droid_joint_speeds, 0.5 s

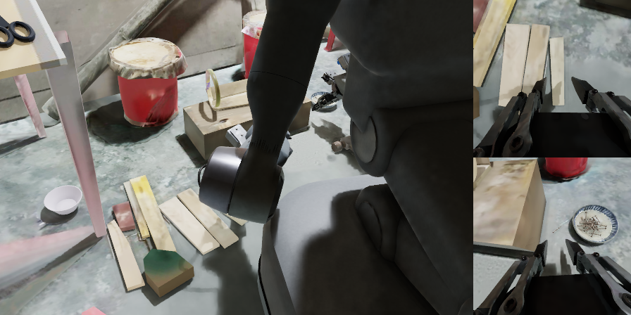R joints -38 75 -7 51 22 -27 -10, 605 -101 49, 54 31 -78, 45 -89 -5, 38. L joints 99 -67 -17 -106 -61 17 -50, 215 302 56, 35 23 -91, 55 -83 0, 50. Camera -648 467 921, 75 -16 -64, -21 -98 0

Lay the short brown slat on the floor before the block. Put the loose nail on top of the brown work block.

[0.18, 0.19, -0.05, -0.46, -0.06, 0.19, 0.01, 0.62, -0.12, -0.04, 0.01, 0.18, 0.00, -0.03, 0.06, 0.51]
